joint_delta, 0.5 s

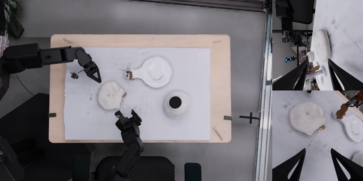R joints -71 35 67 -63 -48 62 38, 561 -159 74, 22 54 -81, 97 -4 24, 70. L joints 57 -30 -59 66 -48 -9 63, 542 75 63, 0 -94 -34, -1 34 -94, 52. Camera 623 -142 1515, 3 4 -100, 82 -57 0

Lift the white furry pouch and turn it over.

R501440547619345574530501 L500500500500500500500499
